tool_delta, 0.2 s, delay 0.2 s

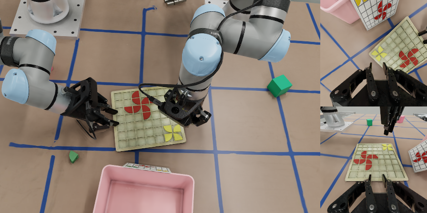R -91 798 411, 70 70 11, 15 0 -99, 40. L 119 737 380, 0 100 0, -82 0 57, 39. Camera 817, 6 87 50, 100 -7 0

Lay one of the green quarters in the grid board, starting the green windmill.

R500500500500500500499 L496502508494502506499
